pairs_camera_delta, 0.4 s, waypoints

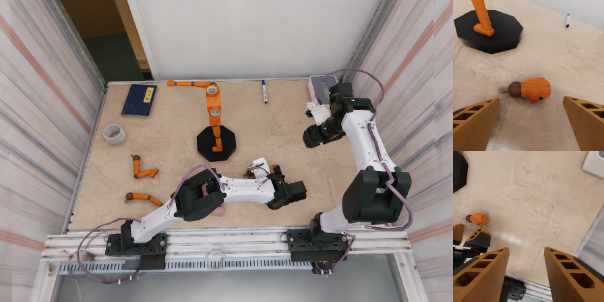R 307 -40 895, -9 27 96, 93 -32 18, 50. L 123 87 983, -16 -39 91, 91 -40 -1, 93. Camera 939, 0 -50 -87

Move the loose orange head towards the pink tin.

R: position x=+0 y=+0 z=+0 rotation rx=+0.0 ry=-0.1 rz=-0.2 grip=-1 | L: position x=-8 y=+0 z=+7 rotation rx=+1.2 ry=-2.9 rz=+1.1 grip=+1
